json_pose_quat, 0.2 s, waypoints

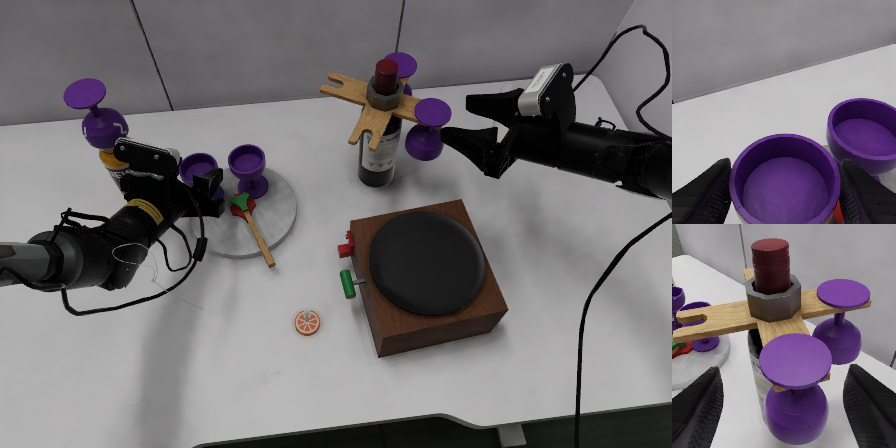R 447 -209 200, 61 75 -27, 76 -64 -5, 62. L 480 156 97, 83 -35 -44, -39 -92 0, 55. Camera 17 1 694, 51 -5 -86, -10 -99 0
{"right": {"position": [0.447, -0.209, 0.200], "rotation": [0.275, -0.729, -0.321, -0.539], "gripper": 0.062}, "left": {"position": [0.480, 0.156, 0.097], "rotation": [0.104, 0.832, -0.169, 0.517], "gripper": 0.055}}

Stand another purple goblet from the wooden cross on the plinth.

{"right": {"position": [0.452, -0.215, 0.197], "rotation": [0.270, -0.719, -0.344, -0.539], "gripper": 0.063}, "left": {"position": [0.481, 0.156, 0.096], "rotation": [0.105, 0.832, -0.164, 0.519], "gripper": 0.045}}
